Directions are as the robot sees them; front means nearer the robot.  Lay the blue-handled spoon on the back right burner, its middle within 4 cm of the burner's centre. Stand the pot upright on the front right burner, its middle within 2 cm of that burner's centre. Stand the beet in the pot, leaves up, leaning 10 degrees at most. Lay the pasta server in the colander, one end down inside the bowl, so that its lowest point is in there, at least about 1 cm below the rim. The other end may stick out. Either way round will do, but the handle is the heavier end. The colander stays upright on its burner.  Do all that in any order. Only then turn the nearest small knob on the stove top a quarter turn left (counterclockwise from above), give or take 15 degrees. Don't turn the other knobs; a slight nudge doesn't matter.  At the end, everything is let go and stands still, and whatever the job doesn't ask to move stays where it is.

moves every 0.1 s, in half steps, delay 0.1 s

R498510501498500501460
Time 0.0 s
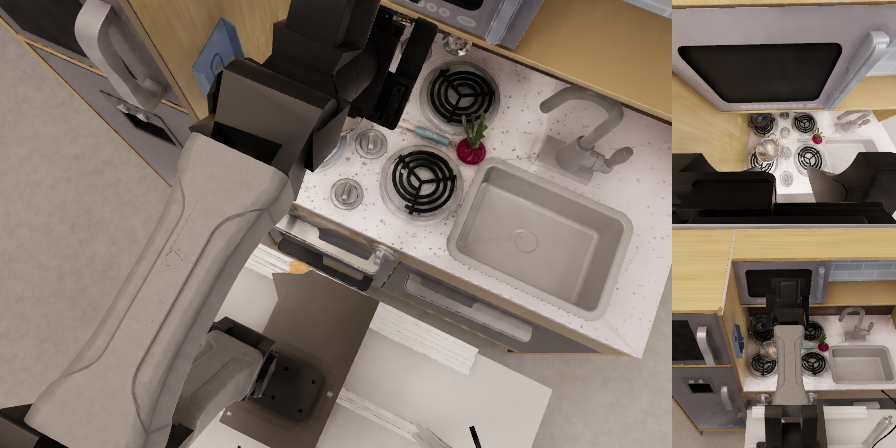C577 R505632323532566568590501456074

R499520503496502502460
R505534502496514500471
R510552502494528501492
R513570500492540502508
R515586495488546503500
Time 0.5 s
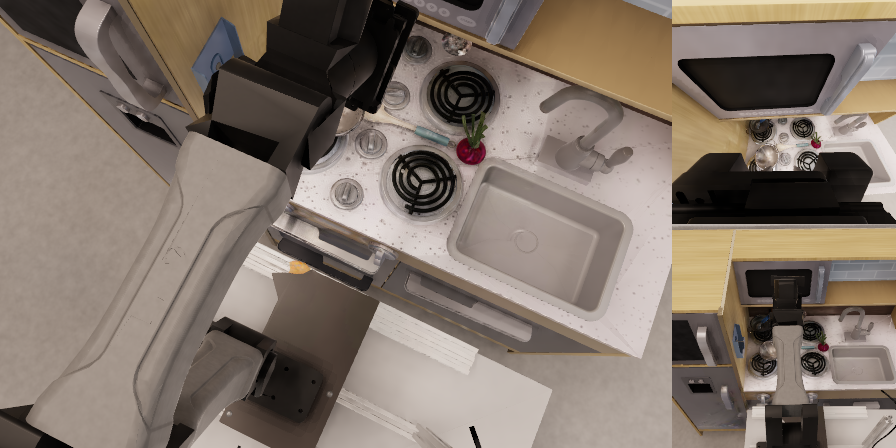C577 R506632326540562568586501449029

R520590495490552503500
R521592497489554501500
R520592495489554501500
R522590494489556501500
R522590491491556500500
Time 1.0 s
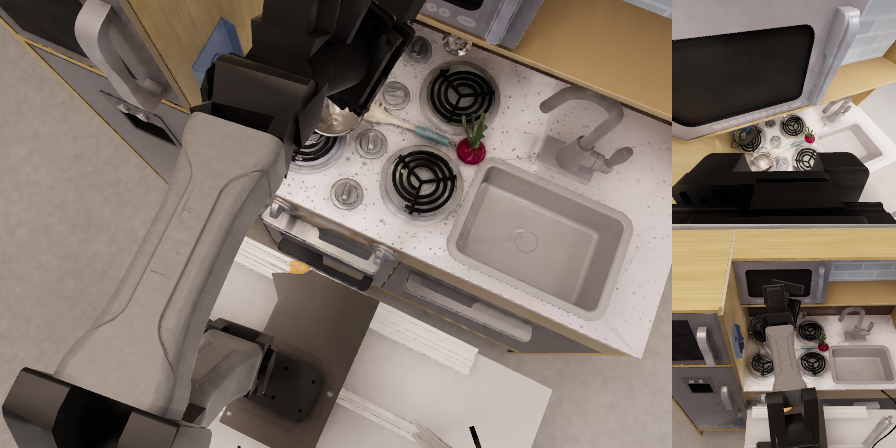C577 R510641329558561554568500427029

R521590492490556498500
R521576497494554496500
R521560503498554496500
R522554505502554495500
R524550508503554492500
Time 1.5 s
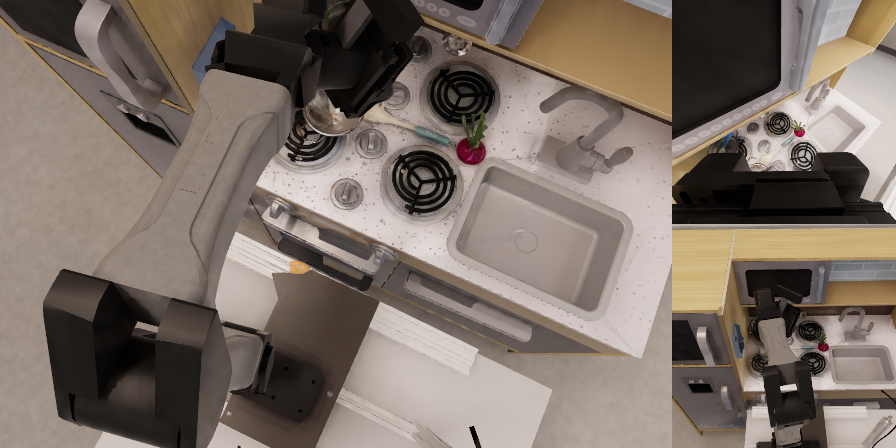C577 R513651330573561532542497409029

R521556507505554491500
R520562506503552492500
R519566502504552489500
R519568502507550488500
R514576487506544486500
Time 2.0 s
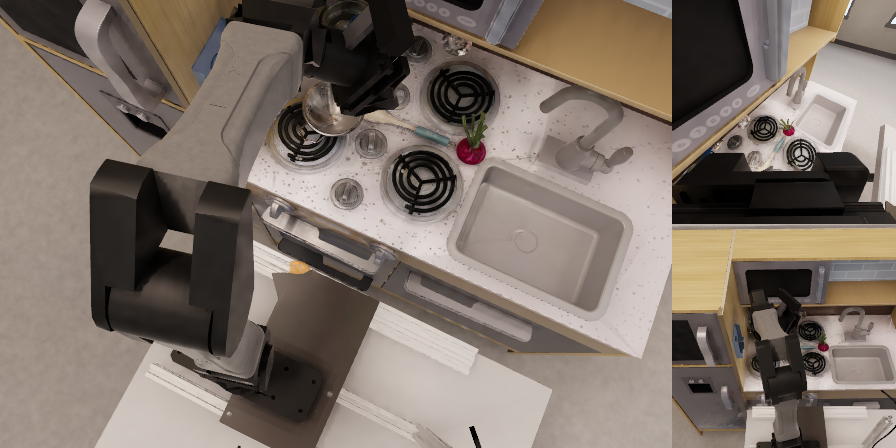C577 R517662332582557508512496401029

R510584471505538487500
R507586459501534488500
R515596448504534485500
R523608442507534483500
R523596447506530484500
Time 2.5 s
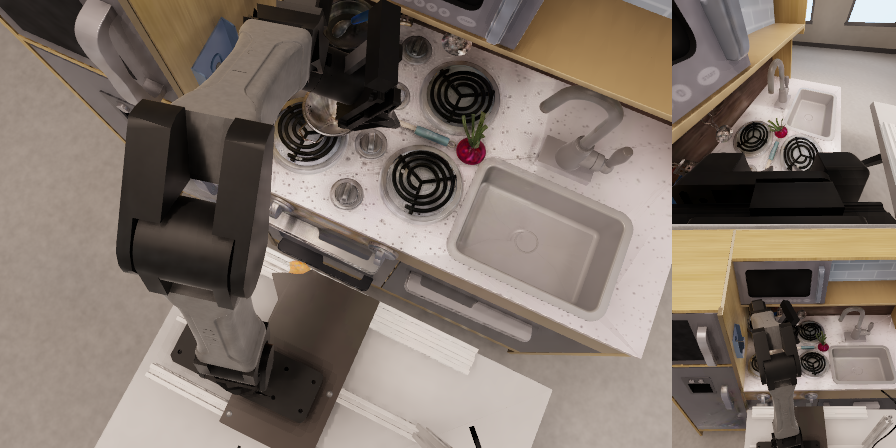C577 R520674329587550494490506401029

R526590461508532480500
R533586477513534476500
R535588485511536477500
R535576494513536480500
R539552512518532491500
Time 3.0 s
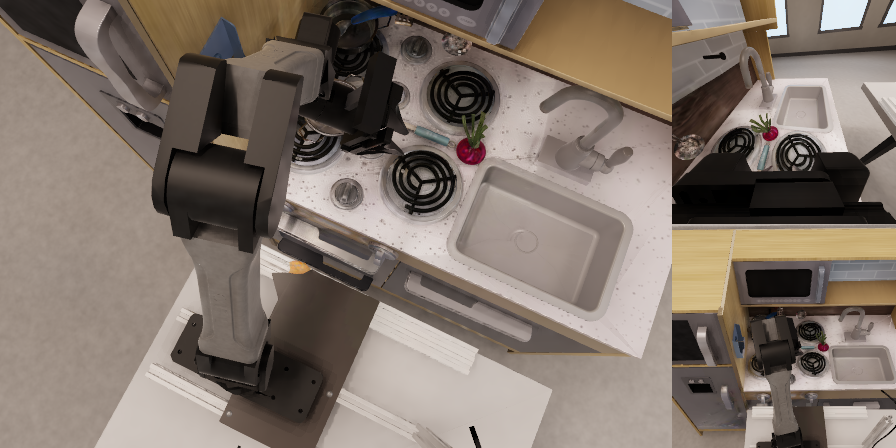C577 R525690326589541479473511404029

R541536520521528498500
R536530516518522505500
R526536508511518510500
R511542495501512511500
R504542494499506512500
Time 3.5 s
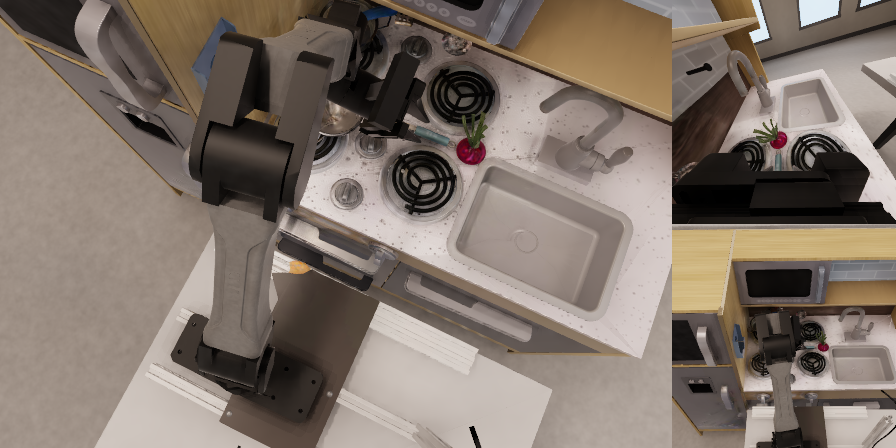C577 R532691333586543474461525412029

R501540497498502510500
R501536497498500510500
R503534501497500508500
R503534501495500509500
R505534502497498508500
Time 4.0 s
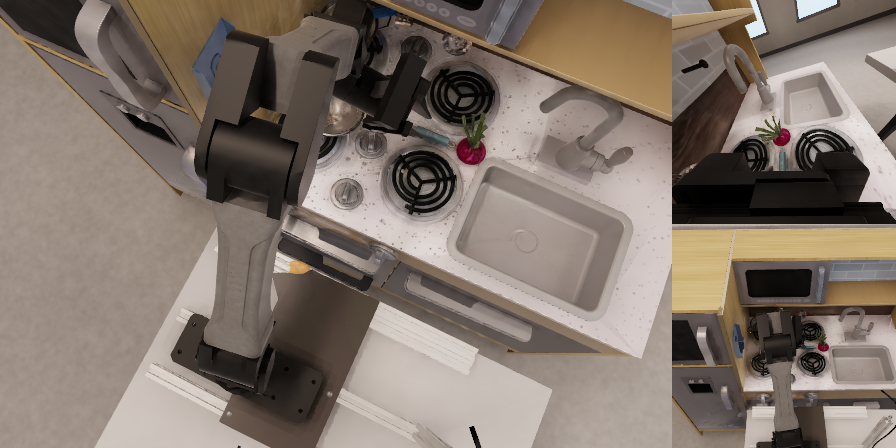C577 R533691335585546476460528413029

R503536496495498509500
R499536485491500509500
R497536479488500508500
R498534481488500508500
R497534479488500508500
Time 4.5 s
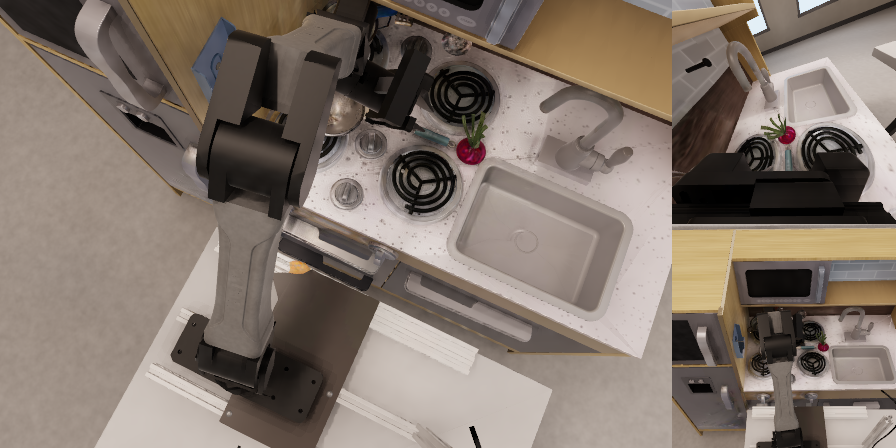C577 R533692337585547478460531413029

R498534481490500507500
R498530481489502505500
R498524486493500503500
R497512493
R497502495
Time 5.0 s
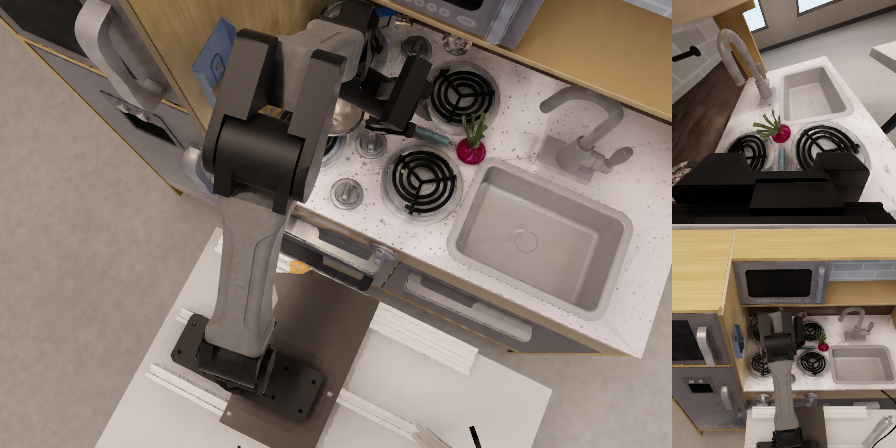C577 R533696335584549476460526412029

R500502496
R500502496
R500502496
R499500494
hold
hold
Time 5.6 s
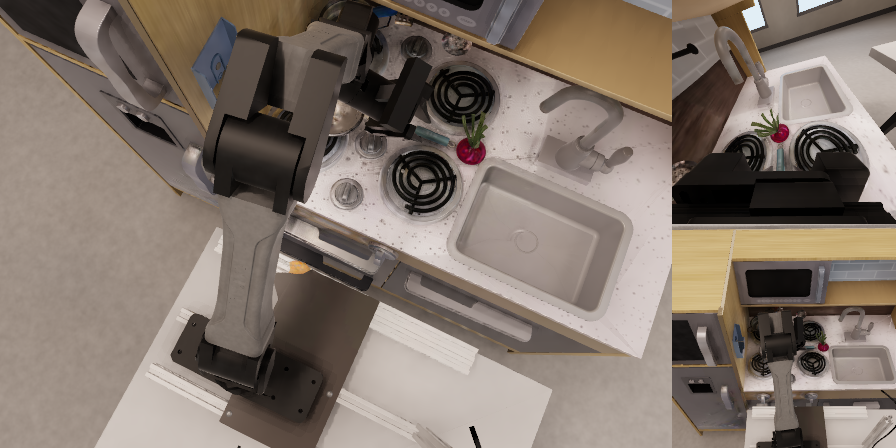C577 R533697335584549475460525412029

R501496502
R501496502
R501496502
R501496502
R501496502
R501496502
R501496502
R501496502
R501496502
R501496502
R501502511503498507500
R502510521507496514500
R502520517507496519500
R497524512506496522500
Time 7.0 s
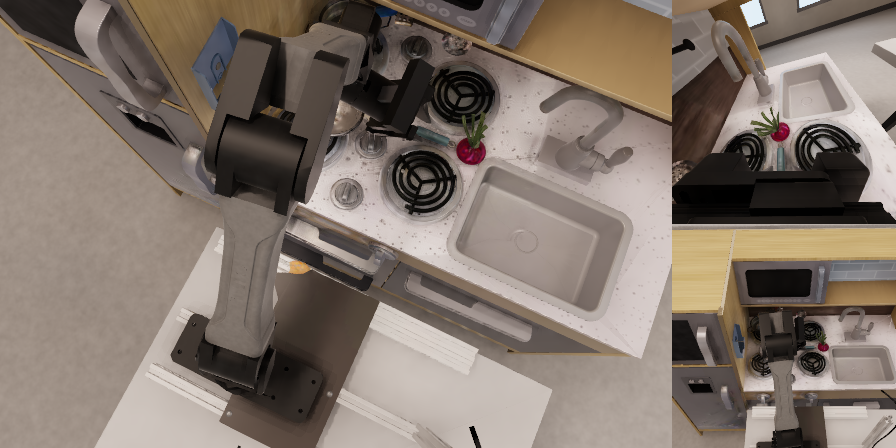C577 R534698336582552477459525412029

R495524507502496519500
R492520506501496515500
R495518509502496514500
R497518512506496513500
R500520513507496514500
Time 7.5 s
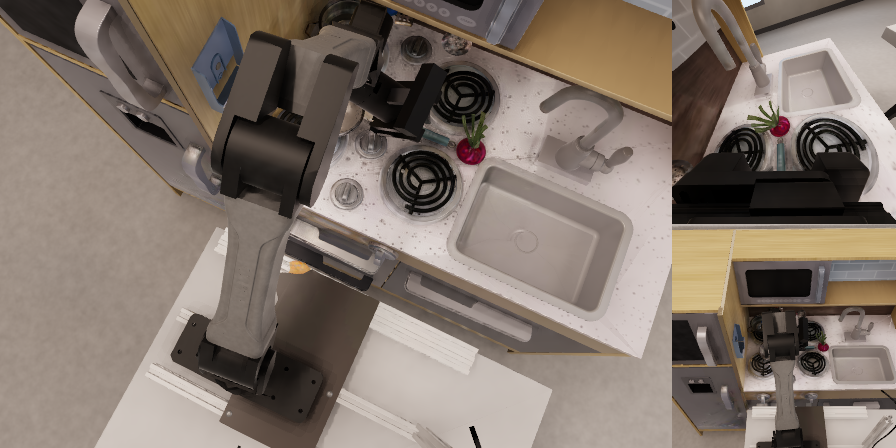C577 R534701337578560480458525413029

R499522512505494515500
R496520506502494513500
R493518503500496509500
R491516500497496508500
R493514499
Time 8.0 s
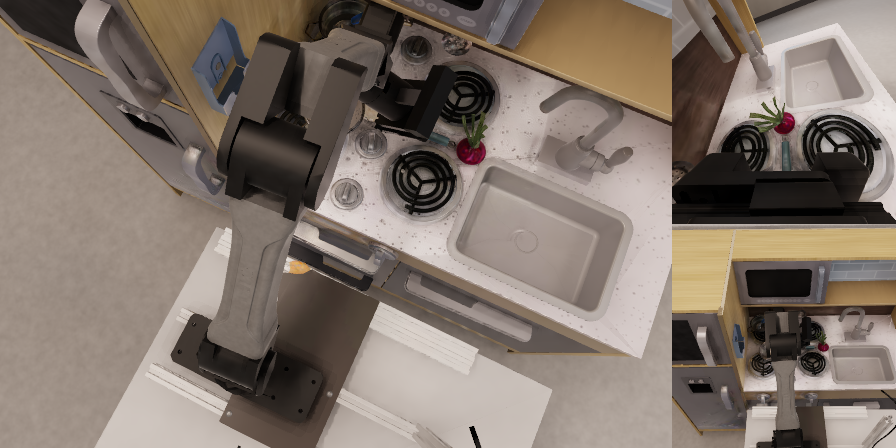C577 R535702339575564483459526413029

R493512499
R495512498
R496510497
R496510497
R498508496
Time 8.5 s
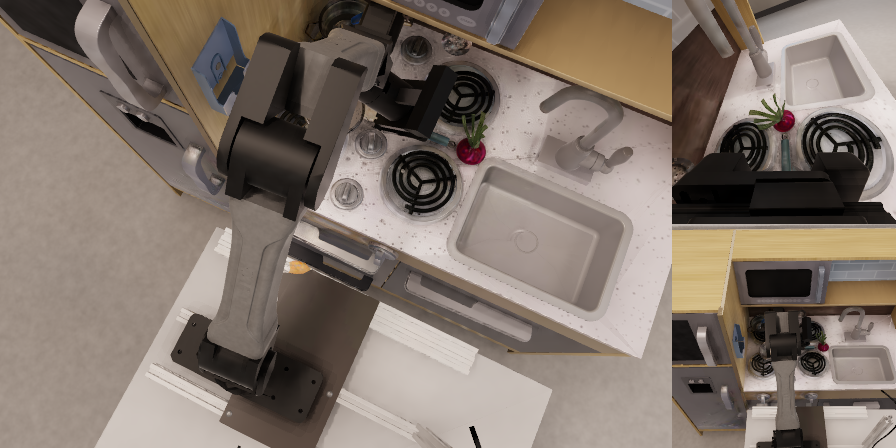C577 R534702339574565484459525412029

R498508496
R498506496
R498506496
R498506496
R498506496
R499504498
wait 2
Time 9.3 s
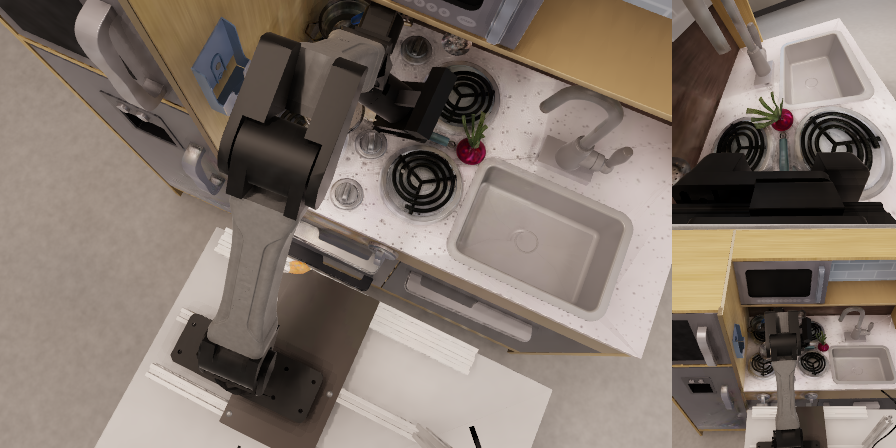C577 R534704338574566483459524412029

hold
hold
R501498502502502499470
R501498502502502499470
R501498502502500499485
R501498502500500500489
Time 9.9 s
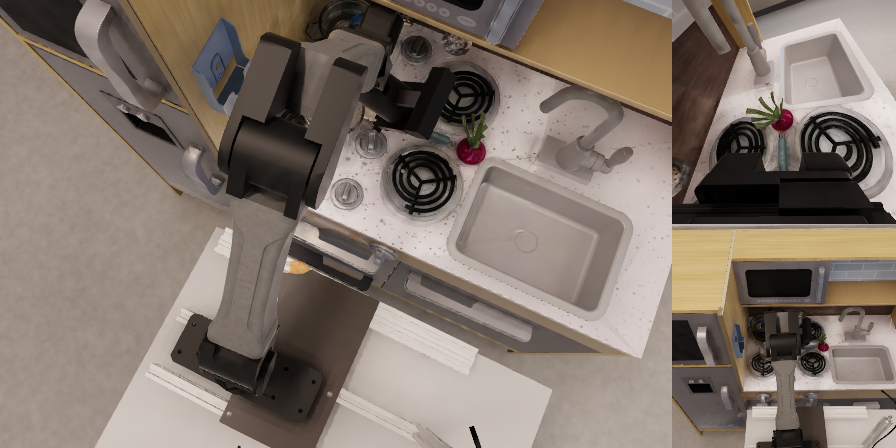C577 R534703339574566483459524412011

R500500500500500500489
R501498502500500500489
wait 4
R500488513502500495490
R499476525505500491490
R501464520503504483490
R504454513502508477490
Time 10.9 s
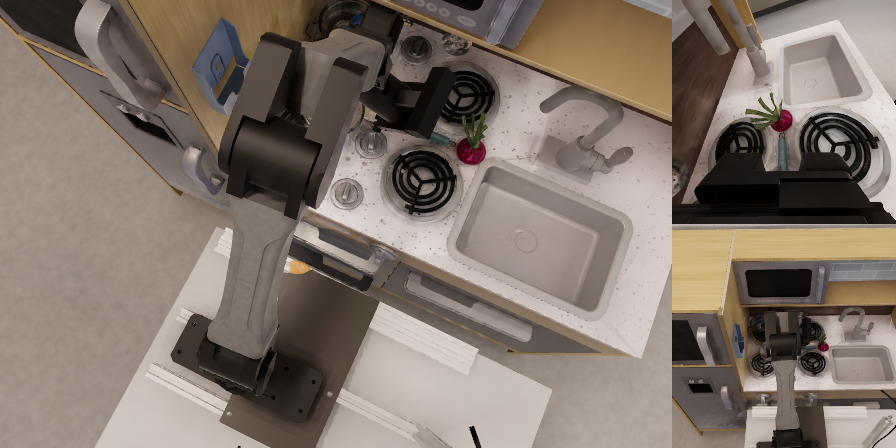C577 R534703338574565482458523412011

R503452507499510471490
R508450503503510470490
R514438493508512465490
R515424480510514466490
R518418469514516460490
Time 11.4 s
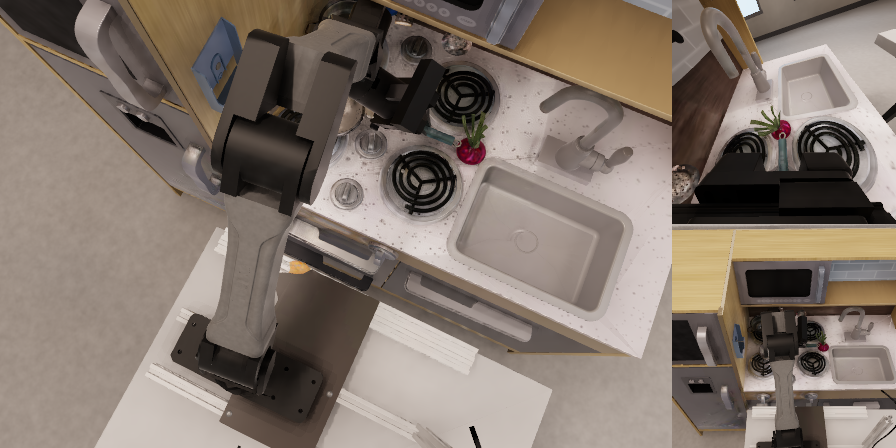C577 R535697335581553474456526414011

R522412467521516452490
R526408457521508452490
R528410447521502456490
R518422456509498469490
R502426459502484481490
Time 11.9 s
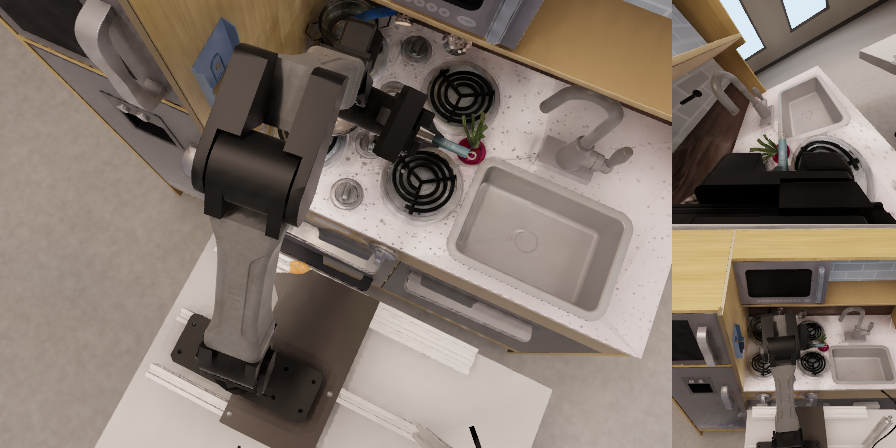C577 R538688327590536475460546421011

R492432464504470489490
R476432460494458496490
R468440466481452502490
R452458488475446508490
R439468507476442510490
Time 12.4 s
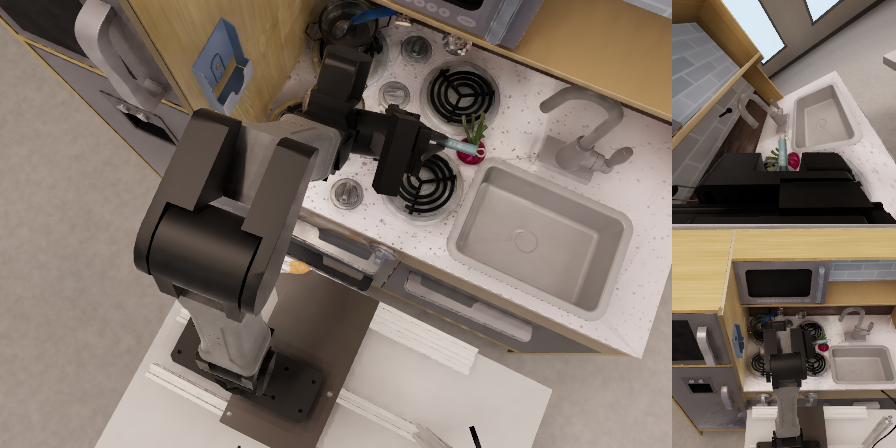C577 R534676322595532501483553417011

R432480520477442513490
R426488527480444514490
R425480547486446513490
R427472560491448513490
R447470550498462510490
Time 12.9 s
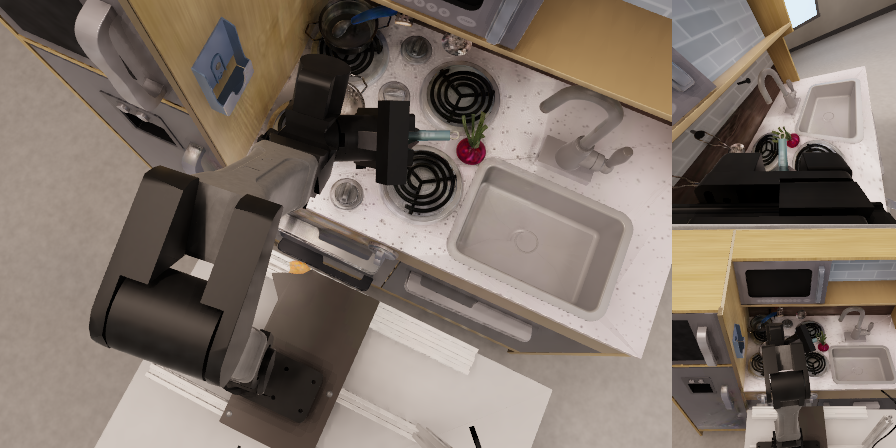C577 R523677326588543522503541409011

R445468556498462510490
R437468559497460512490
R427482560492456515490
R423496557490454516490
R424494554492452515490
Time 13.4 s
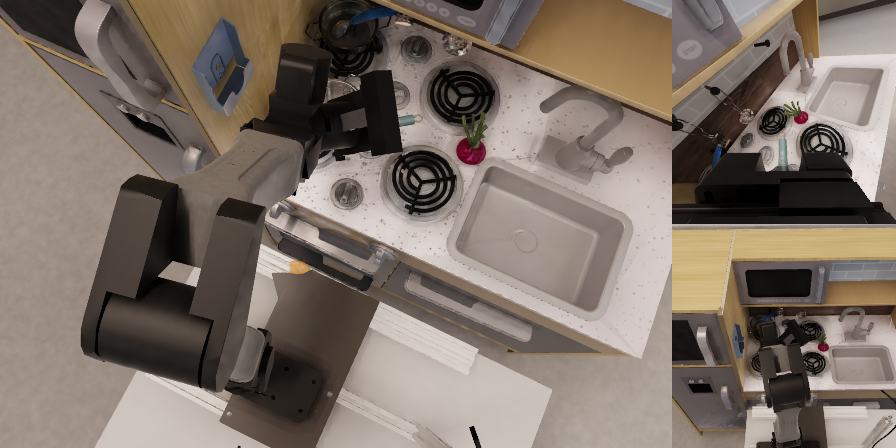C577 R512679332576555535520532407011

R423494553491450513490
R430478549494448512490
R435462549498448510490
R439462543497446508490
R436460542498444505490
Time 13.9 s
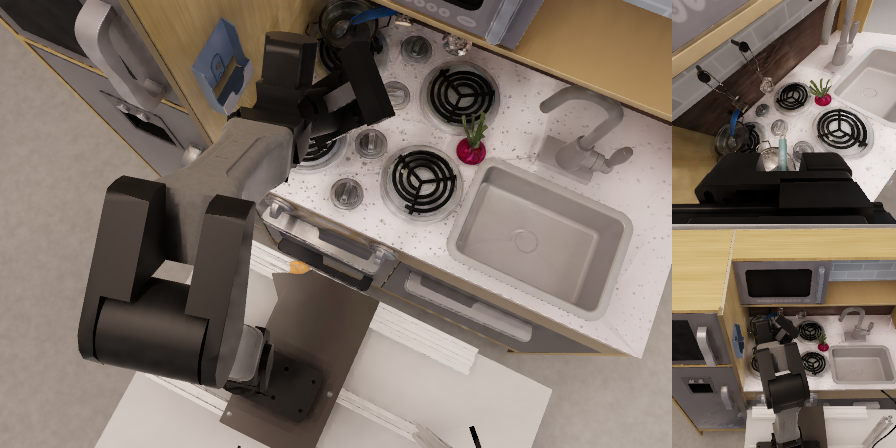C577 R501681337558566548542527413011

R440474538496446506490
R447488532495452504490
R460488528499464503490
R473498518499474503490
R483504511498482501490
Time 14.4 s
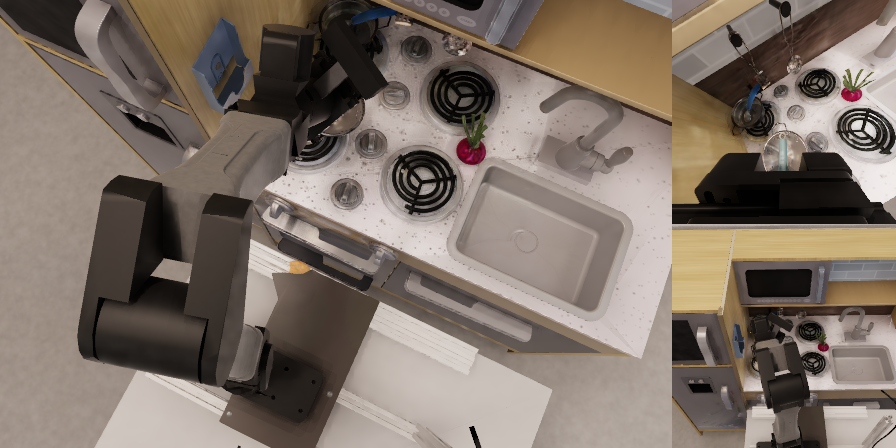C577 R494683339542572556560524424011

R490508507500486500490
R494506505500488500490
R495508503500490500490
R496512495500490500490
R497514495500492500490
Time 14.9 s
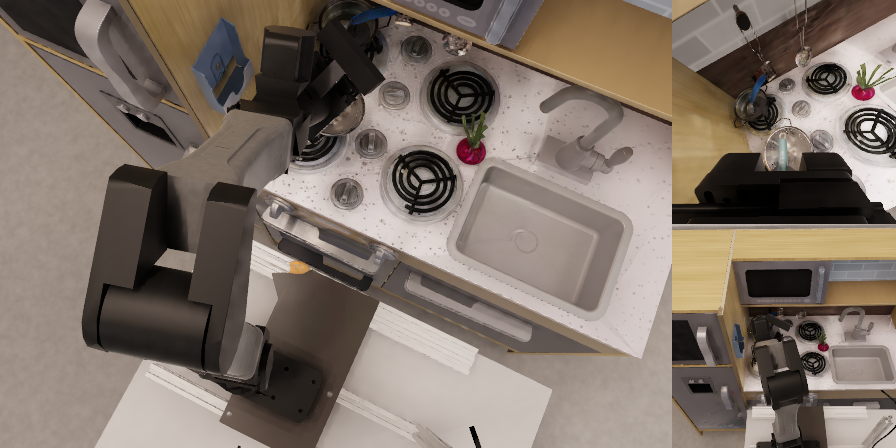C577 R492685340538572558564524427011

R498520487496494502490
R498518487496494500490
R499512489
R498506492
R499504494
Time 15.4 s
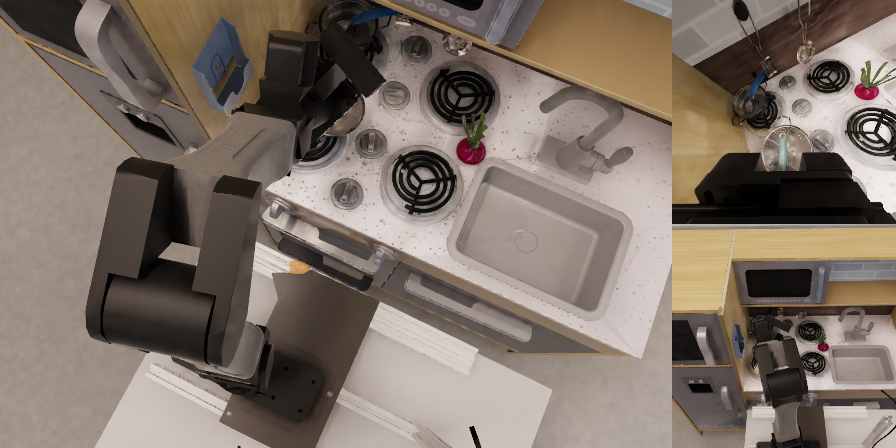C577 R492687340537573557565524428011

R498504492
R499504494
R499502494
hold
hold
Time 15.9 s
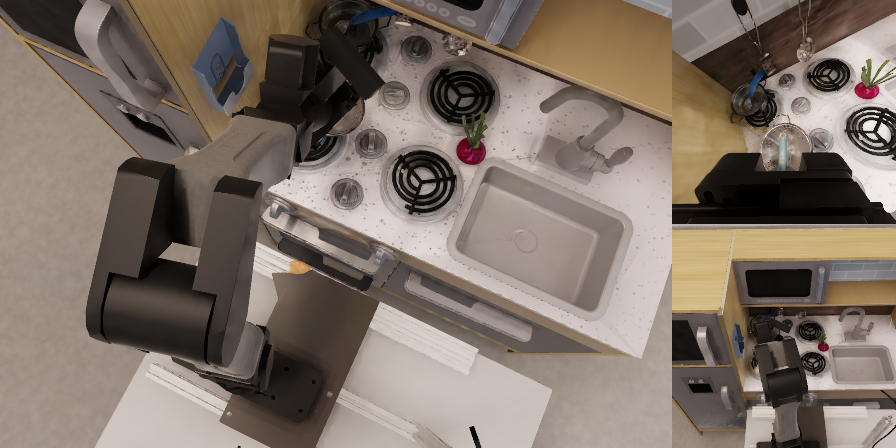C577 R492688338536574557566523429011

R501496502
R501496502
R501496502
hold
R500496500
hold
hold
R501496502
R501496502
R501496502
R501496502
R501496502
R501496502
R501496502
R501496502
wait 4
R499504498498500501490
R499510498
R498520496495498503490
R496528497493498503490
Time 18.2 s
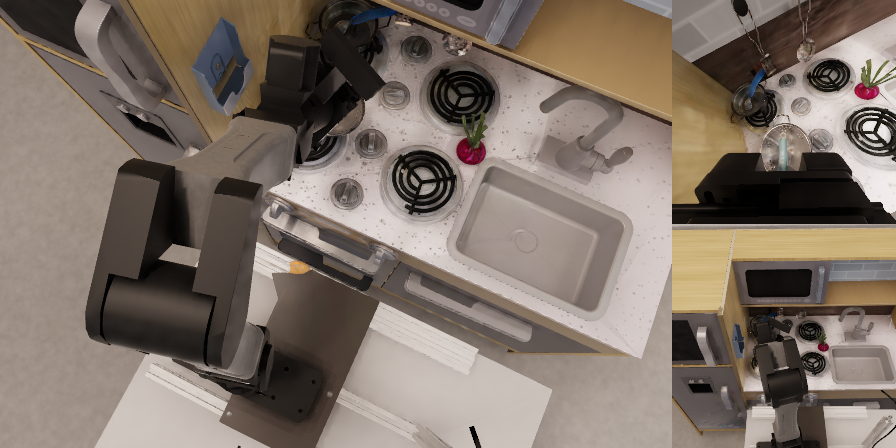C577 R492687339536573558566524429011

R496530495493498503490
R499528503493498503490
R503526505495498503490
R505524511
R506518517
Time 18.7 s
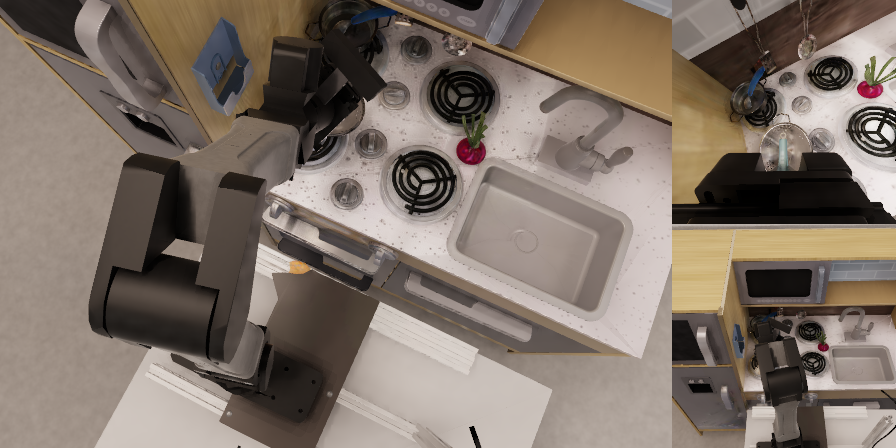C577 R492689339535574558567524429011

R510518515
R512514516
R511510514
R505508515
R502508514
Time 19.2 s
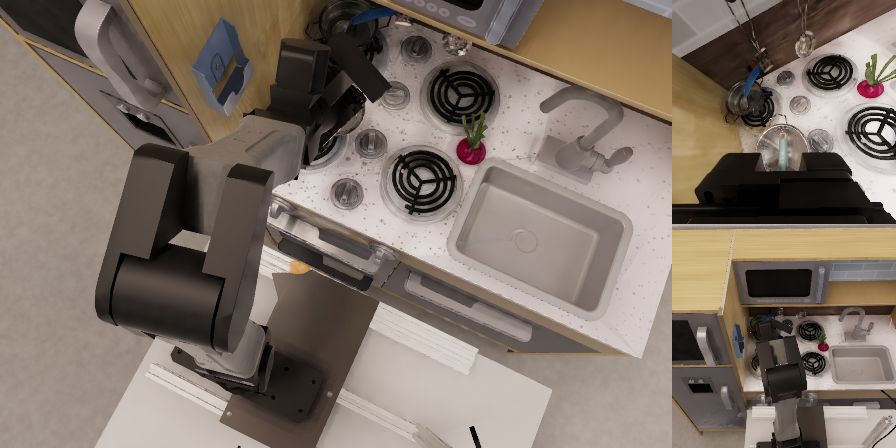C577 R494691339534575557567523429011

R502508514
R502508514
R502506513
R502502508
R500500504
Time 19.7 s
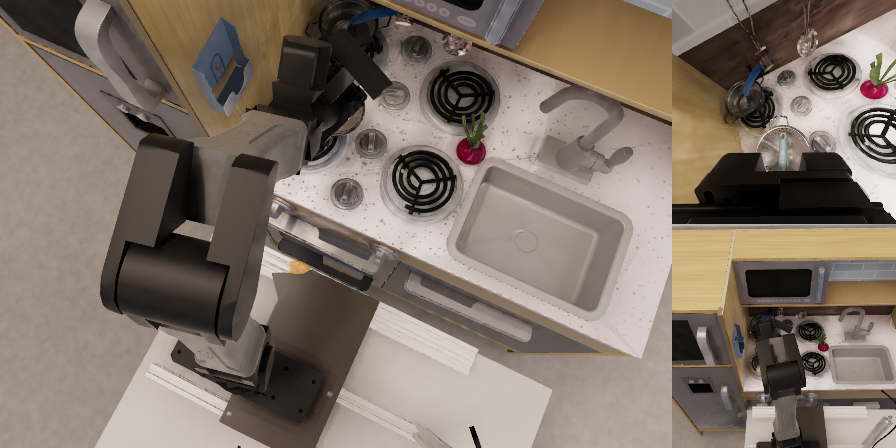C577 R494692340534575556567523429011

hold
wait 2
R502500504
R504500505
R504500503
hold
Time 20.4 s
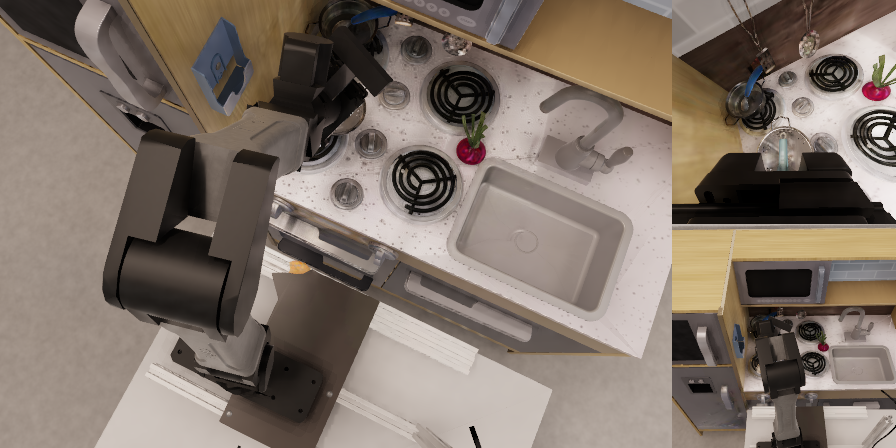C577 R494691341534575557567523429011

hold
hold
R502500499500500500519
R502500499500500500519
R502500499500500500518
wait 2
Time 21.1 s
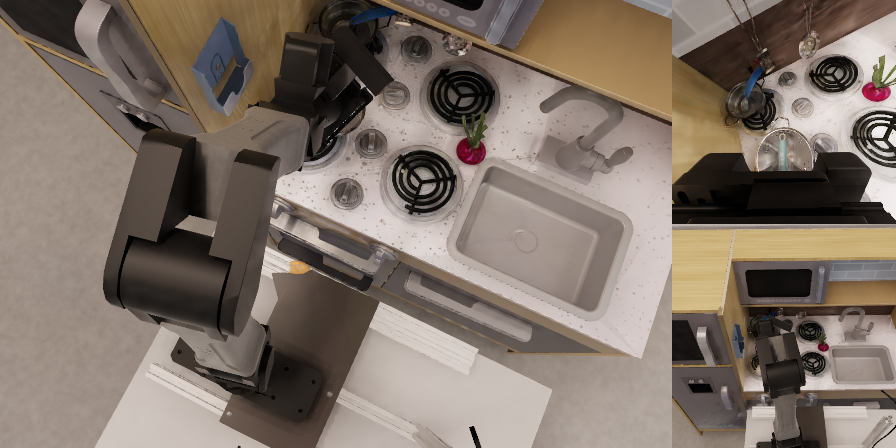C577 R494691341534575557567523429031

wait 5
R500490500
R501480502503500501500
R498458501504498500500
R496440497507496501500
R505440491516494506500
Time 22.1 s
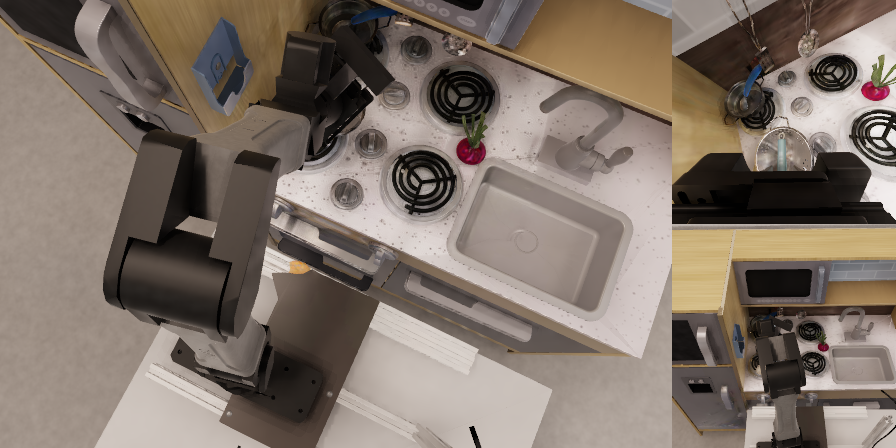C577 R494690340533577555567522429031

R514448489525490510500
R525480483527488518500
R520516473519484526500
R514524478521482530500
R511522490526480530500
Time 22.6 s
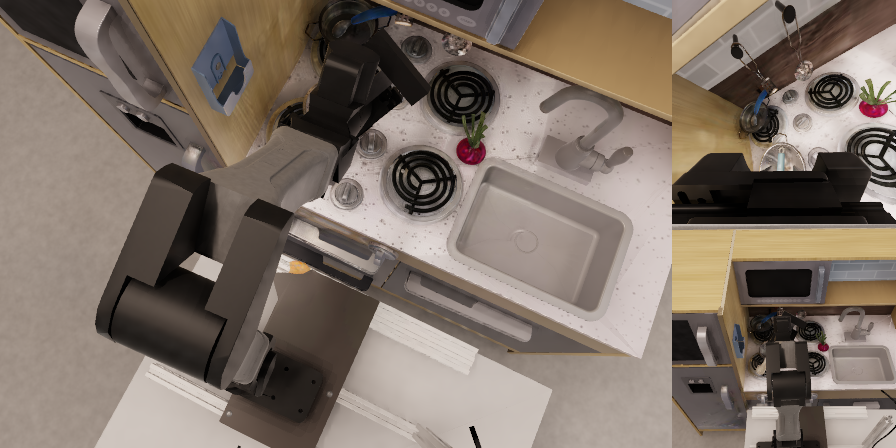C577 R504682341526564572566543438031

R512514506530478530500
R514508520532480529500
R501506515523482524500
R500512527525484524500
R513510545533484522500
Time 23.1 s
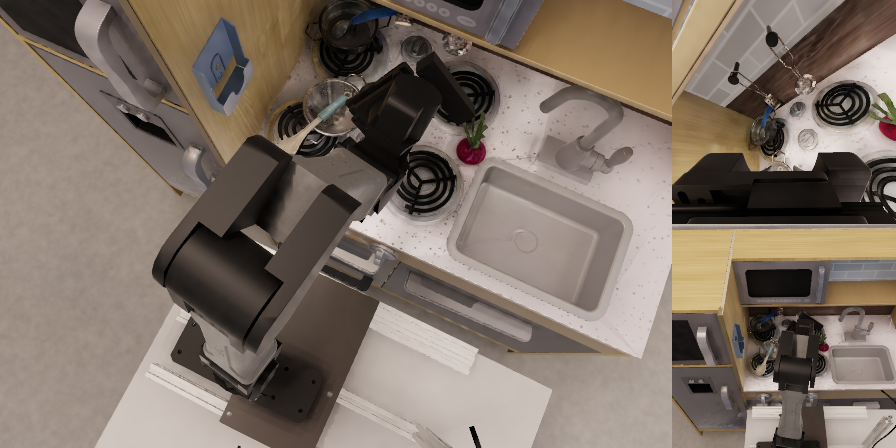C577 R512683346513549587565562456031

R510520562530484521500
R495532567524484522500
R479530568520484519500
R484526568515490513500
R482524564509494509500
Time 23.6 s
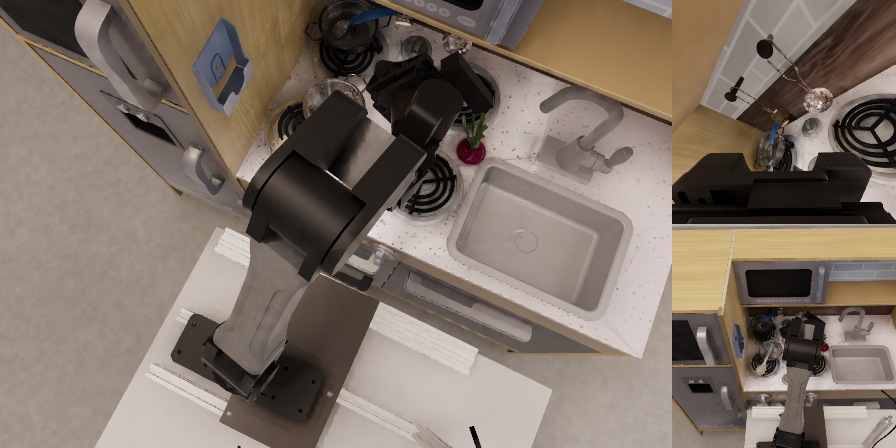C577 R517688359504530595564572474031

R486520558506498504500
R490516549
R496516538501504502500
R498514532499504498500
R498512528498504496500
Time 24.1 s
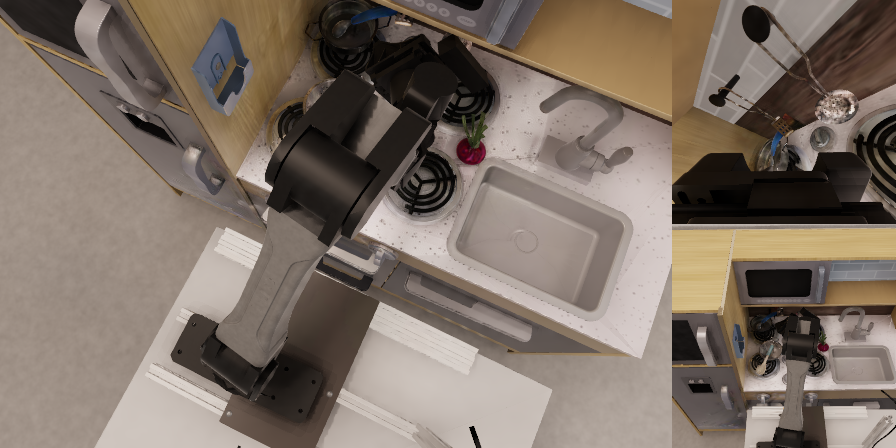C577 R517690369502526596565573479031

R497512526498502496500
R495512522497502495500
R494516520497502495500
R494518520495502494500
R493518519495502494500
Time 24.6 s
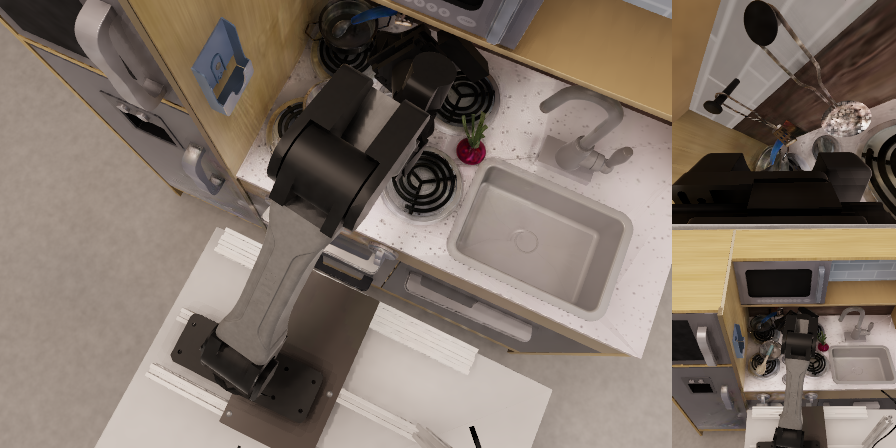C577 R518690373504525597568570480031

R494514514496502495500
R493516508
R491516504
R490516503
R490516503
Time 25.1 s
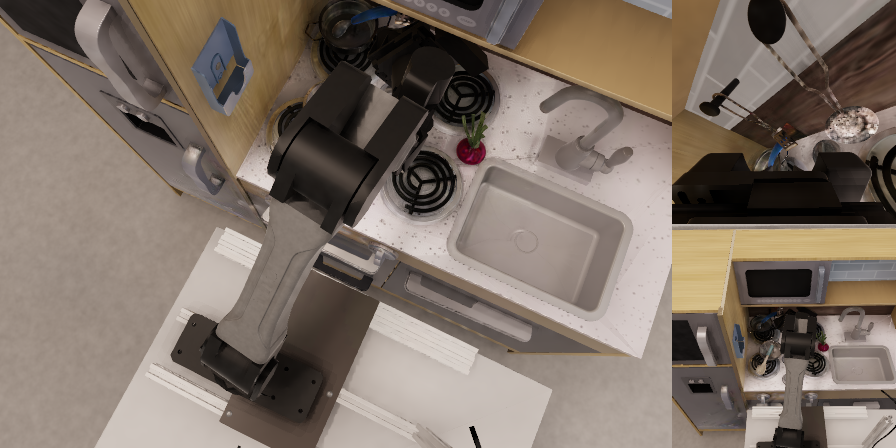C577 R519690374504525597570569479031

R490516503
R490514503
R494508501
hold
hold
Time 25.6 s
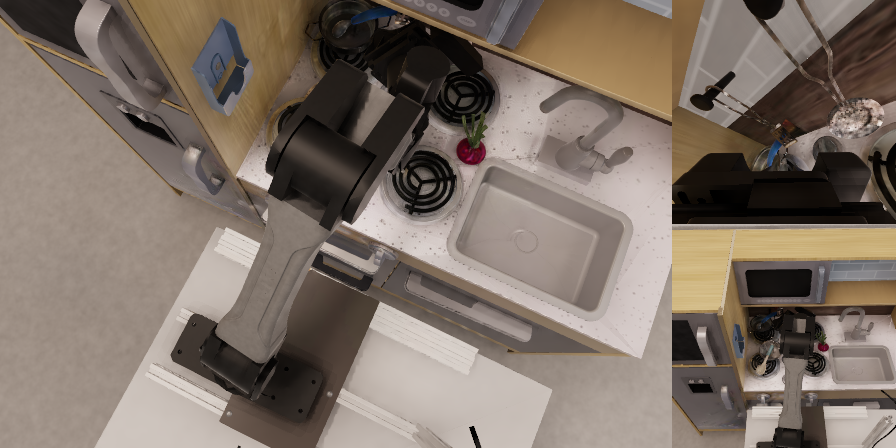C577 R517692374505526596569569478031

hold
R503476505504498498500
R504454509508498494500
R503452516506502484500
R504452522503506474500
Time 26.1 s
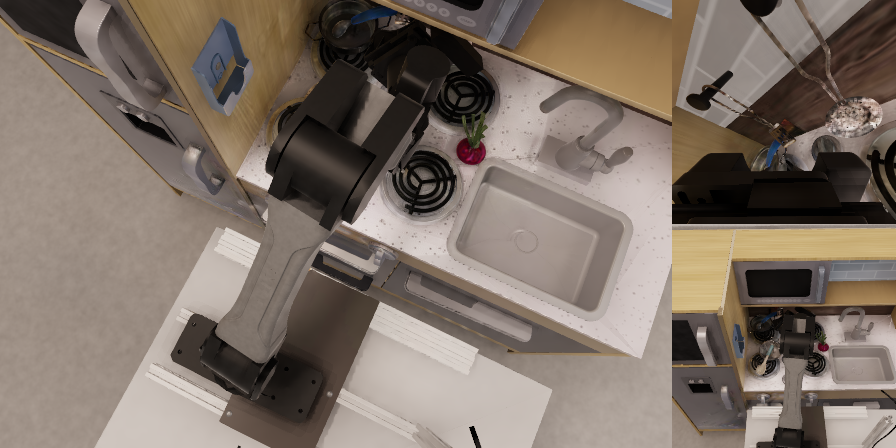C577 R517693374505528596569568477031

R500454531500510464500
R500448538500510458500
R504450536498510459500
R508452534499512461500
R511452528499512465500
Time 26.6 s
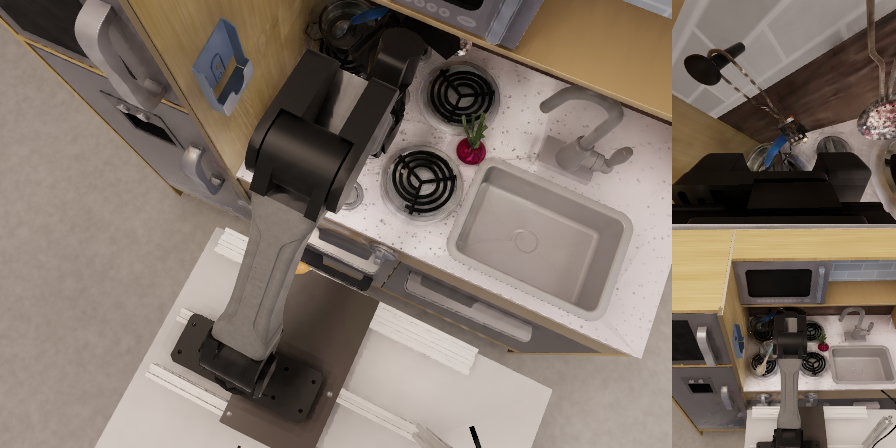C577 R513696379513534593580552470031

R512454525498510468500
R514450524498508472500
R515444526501508475500
R512454521501506479500
R511464514502504486500
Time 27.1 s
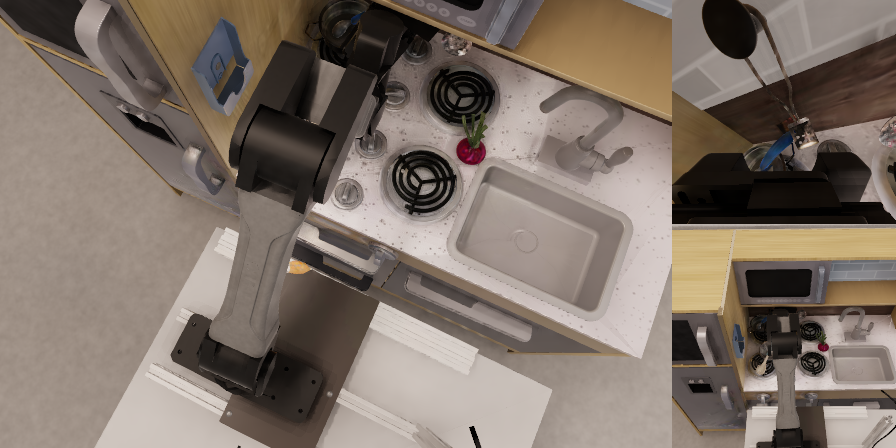C577 R513698381521540589585537463031

R509472509502504490500
R509476509503502492500
R506482508501502493500
R502486508
R501492506500500496500
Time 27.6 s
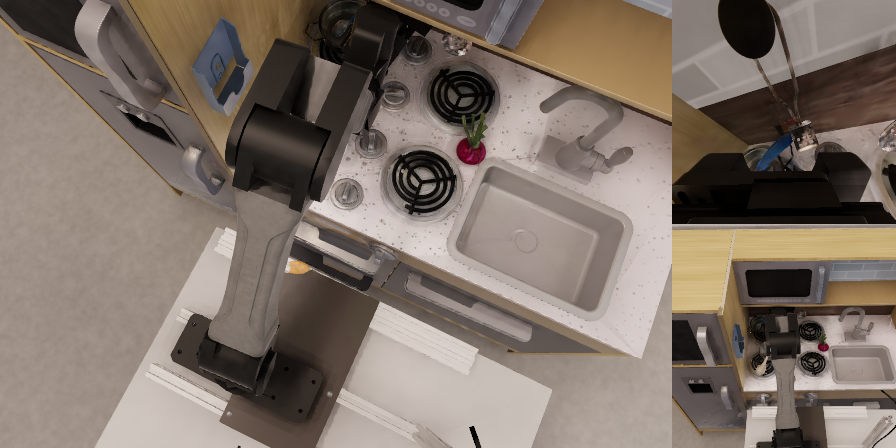C577 R514698381525541588586533460031

R496498506
R495500507499500498500
R495500507
R493500508
R491500509
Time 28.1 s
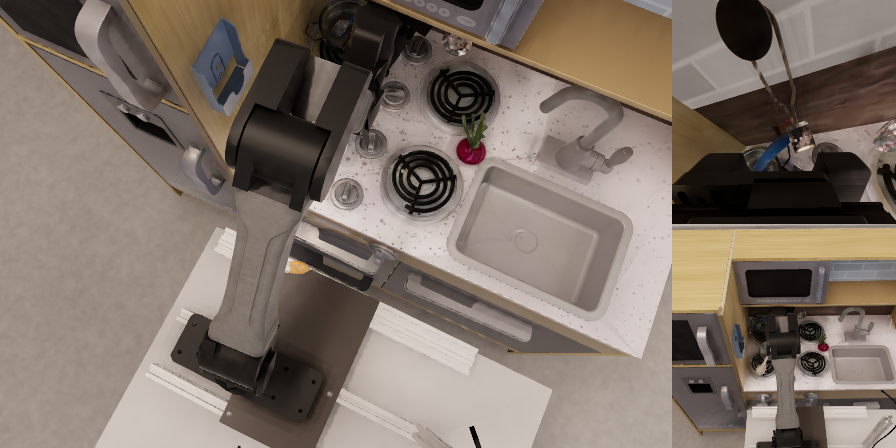C577 R515699381526541587586531459031

R491500509
R491500509
R491498509
R492496506
R493494508
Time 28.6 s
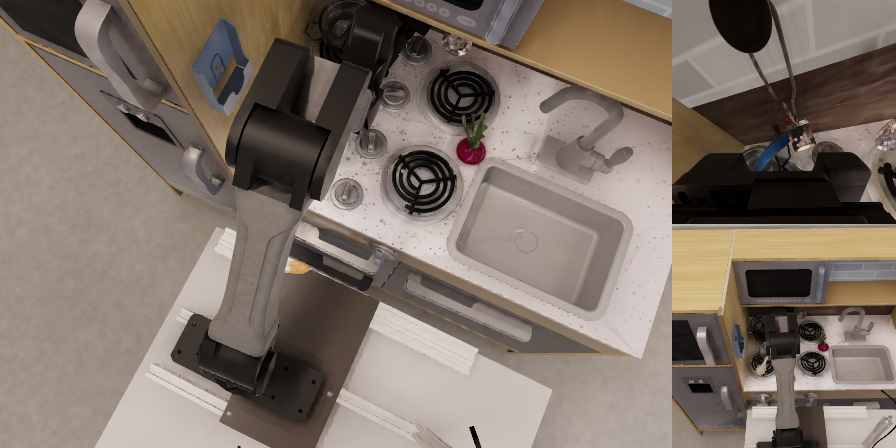C577 R514699381526542587586531459031

R493496508
R493496508
R493496508
R493496508
R493496508
R495494504
R497494504
R497494504
R497494504
R497494504
R497494504500498500469
R497494504500498500469
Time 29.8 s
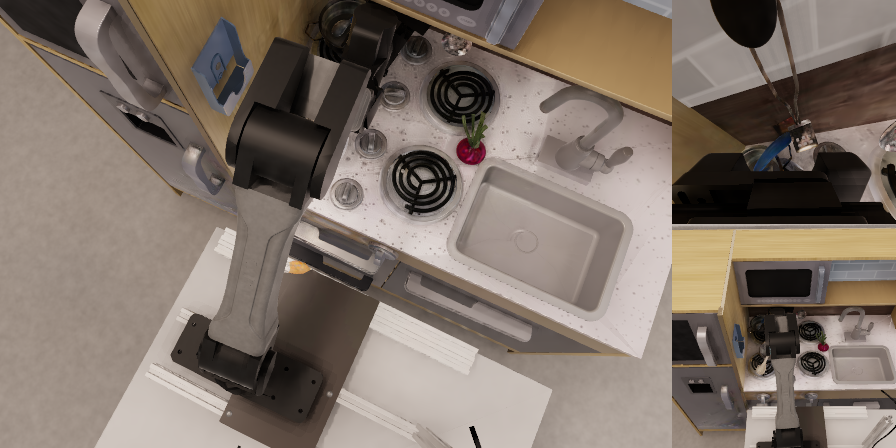C577 R513699382524542588585534460017

R500500500500500500500
R500500500500500500507
R499502489500500500508
R498504487500500500508
R499506485
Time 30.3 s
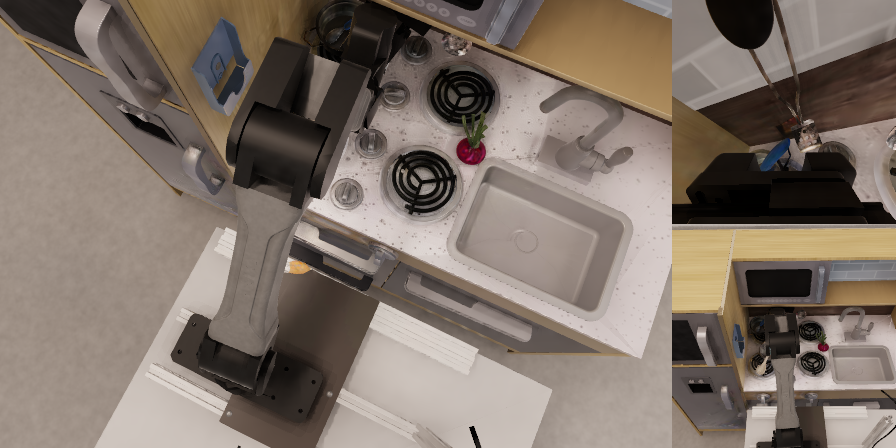C577 R512699383524541588585535461019

R507508481
R518508478
R525508474
R527508474
R525508474
